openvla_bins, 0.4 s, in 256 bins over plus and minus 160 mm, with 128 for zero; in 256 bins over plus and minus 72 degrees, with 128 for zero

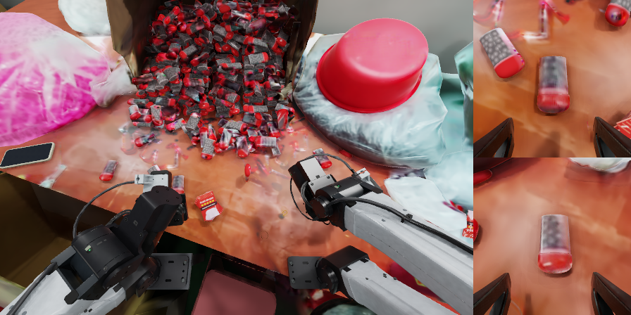R 288 113 501, 64 7 77, 42 80 -43, 69. L -184 113 494, -6 -21 98, 100 -8 5, 68. Camera 555, 0 -45 -89

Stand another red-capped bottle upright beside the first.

146 130 147 129 128 128 178 128 122 156 127 128 127 177
